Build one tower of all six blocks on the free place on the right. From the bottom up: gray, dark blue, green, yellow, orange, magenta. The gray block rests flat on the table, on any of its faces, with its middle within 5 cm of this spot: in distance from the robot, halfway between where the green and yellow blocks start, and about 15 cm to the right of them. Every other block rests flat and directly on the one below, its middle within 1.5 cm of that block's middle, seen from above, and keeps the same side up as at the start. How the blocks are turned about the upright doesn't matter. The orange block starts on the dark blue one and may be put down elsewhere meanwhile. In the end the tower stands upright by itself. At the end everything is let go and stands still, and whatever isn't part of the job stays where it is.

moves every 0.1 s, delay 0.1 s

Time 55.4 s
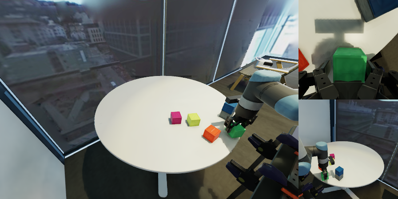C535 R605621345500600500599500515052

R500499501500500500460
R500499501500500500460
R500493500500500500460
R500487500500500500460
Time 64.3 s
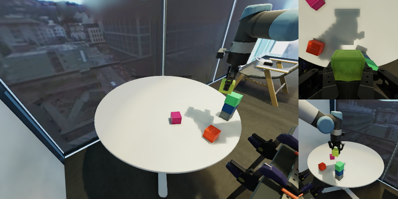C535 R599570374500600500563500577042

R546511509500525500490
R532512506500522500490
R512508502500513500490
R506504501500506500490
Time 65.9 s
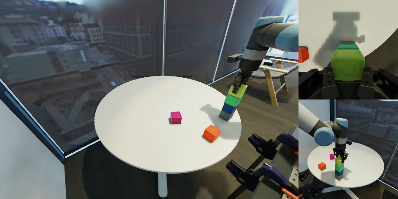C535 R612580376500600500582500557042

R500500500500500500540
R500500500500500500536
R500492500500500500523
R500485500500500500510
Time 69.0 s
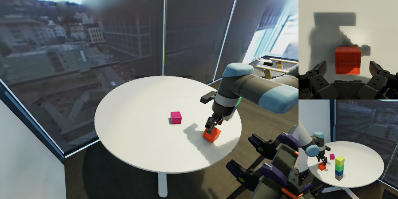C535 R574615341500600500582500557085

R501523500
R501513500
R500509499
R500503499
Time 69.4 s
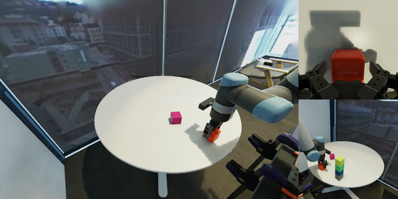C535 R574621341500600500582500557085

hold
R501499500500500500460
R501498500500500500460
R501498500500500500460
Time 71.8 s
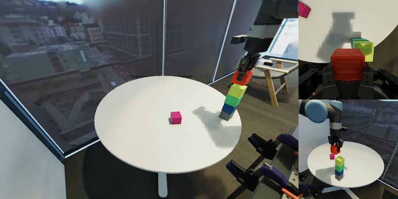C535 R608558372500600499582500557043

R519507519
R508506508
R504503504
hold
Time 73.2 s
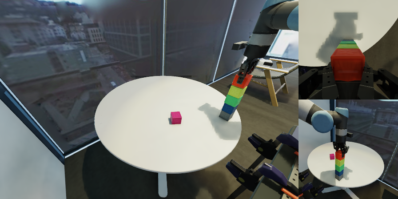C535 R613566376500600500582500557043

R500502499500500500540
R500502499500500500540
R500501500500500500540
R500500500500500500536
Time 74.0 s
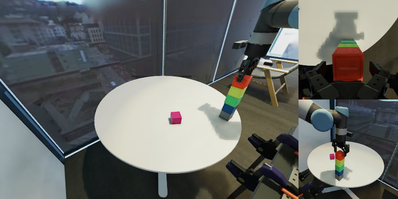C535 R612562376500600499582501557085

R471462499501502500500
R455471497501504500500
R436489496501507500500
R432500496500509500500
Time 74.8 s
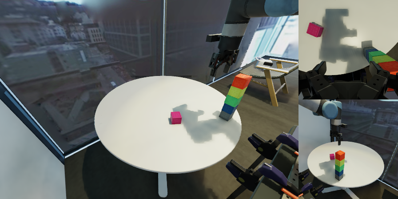C535 R574559374500600500591500541085

R438537496500512500500
R439541496500512500500
R443546497500512500500
R446550497500512500500
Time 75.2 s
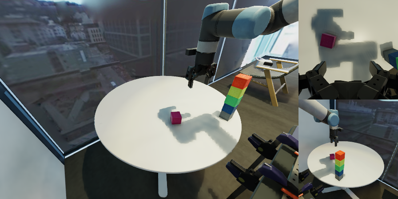C535 R553574372500600499596500527085

R453555497501512500500
R458559497500511500500
R469559498500510500500
R477557499500510500500
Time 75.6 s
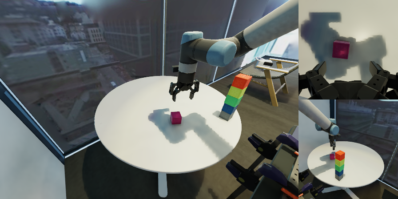C535 R538594372500600499599500513085

R488542499501509500500
R494529499500507500500
R498512498500504500500
R499506498
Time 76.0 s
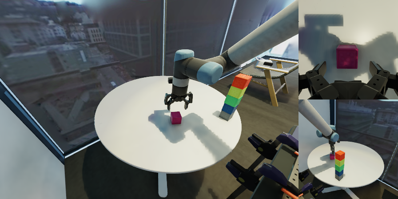C535 R535606372500600500600500503085

hold
hold
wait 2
R499510500
R499519500
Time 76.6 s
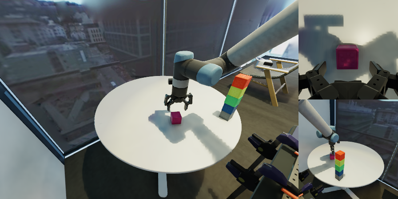C535 R535607371500600500600500503085

R499530499
R500534499
R500530499
R500523499
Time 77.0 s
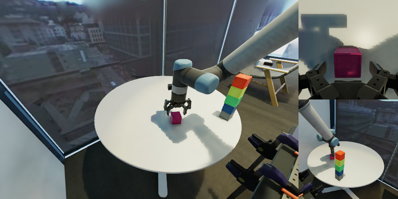C535 R535618371500600500600500503085

R500513499
R500510499
R500505499
R500502499
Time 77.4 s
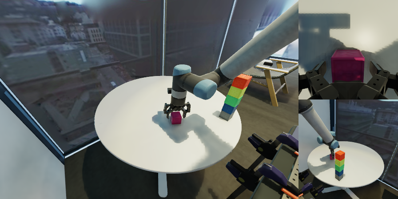C535 R535621371500600500600500503085

R500500499500500500460
R500499499500500500460
R500499500500500500460
R499499500500500500460
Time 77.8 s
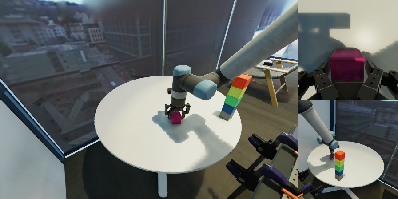C535 R535622371500600500600500503053

R499498500500500500460
R499498500500500500460
R500491501500500500460
R500484501500500500460
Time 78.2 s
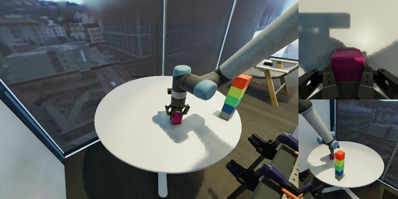C535 R535621371500600500600500503042

R506465502500499500460
R512451502
R523437504500497501490
R531434504500495501490
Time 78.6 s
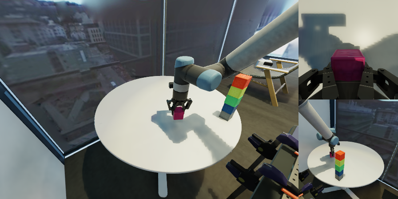C535 R539606371500600499600500504042

R538434504500492500490
R541435504501491500490
R544438504501490500490
R546440504500490500490
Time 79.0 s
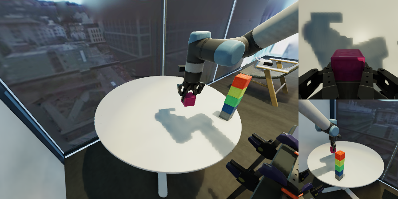C535 R552583372500600500599500515042

R548442503500489500490
R549442504500489500490
R552444504501488500490
R553445505500488500490
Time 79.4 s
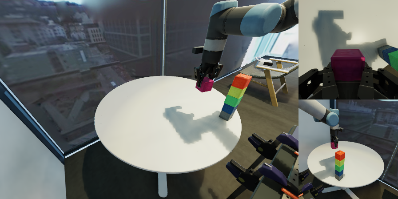C535 R570563373500600500596500529042

R556449505500488500490
R558451506500488501490
R563459505501489501490
R566465505501489500490
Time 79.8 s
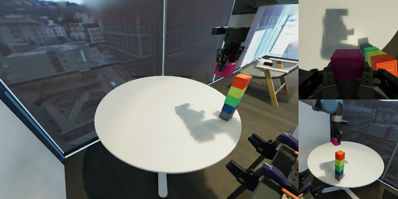C535 R590546375500600499590501544042

R562485505501490500490
R557501505500490500490
R538514503500492500490
R524515502500493500490
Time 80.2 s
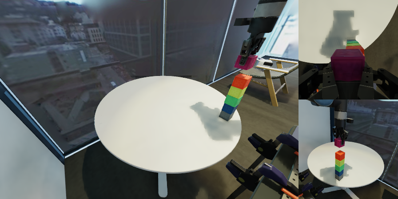C535 R610544376500600500584500554042

R509510500500496500490
R505505501
R501500500
R501500501
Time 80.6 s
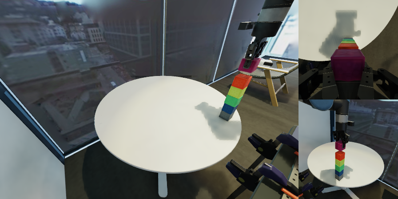C535 R612547376500600499582500557042

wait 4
R500507500
R500514499
R500518499
R500516499
R500511500
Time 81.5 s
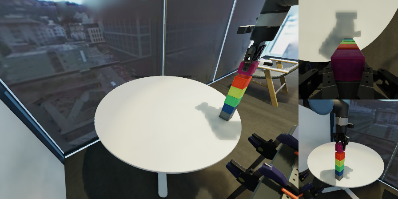C535 R612551376500600500582500557042

R500508499
R500504499
R500503499
R500502499500500500540
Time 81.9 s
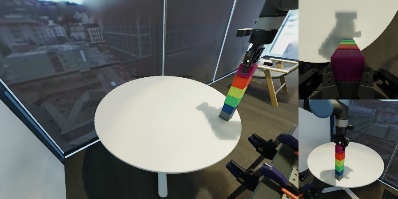C535 R612553376500600500582500557042

R500502499500500500540
R500501500500500500540
R500499500500500500536
R500493500500500500523
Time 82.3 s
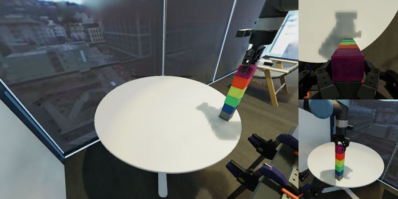C535 R612553376500600500582500557075

R500486500500500500510
R500472500
R500462500
R500457500
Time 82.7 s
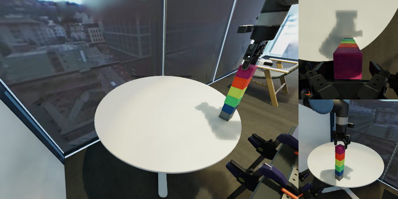C535 R612546376500600499582501557084

R500459501
R500470500
R500479500
R500490500
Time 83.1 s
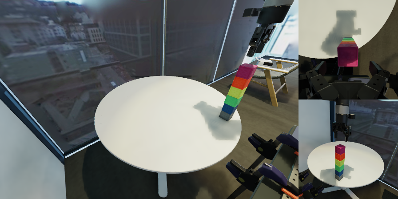C535 R612535376500600499582501557084

R500494500
R500498500
R500498500
hold
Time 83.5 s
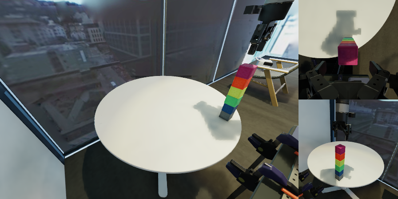C535 R612534376500600499582500557084

hold
hold
hold
hold
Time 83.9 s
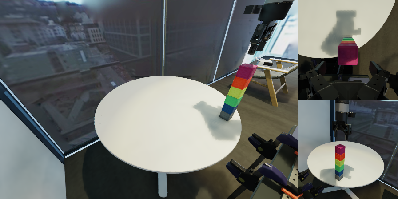C535 R612533376500600500582500557084

hold
hold
hold
hold
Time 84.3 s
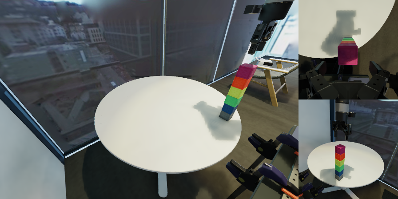C535 R612533376500600500582500557084

hold
hold
hold
hold
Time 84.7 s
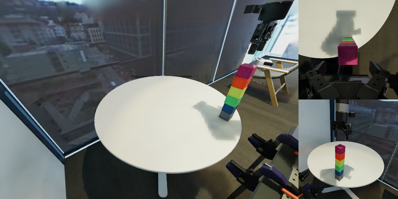C535 R612533376500600500582500557084

done
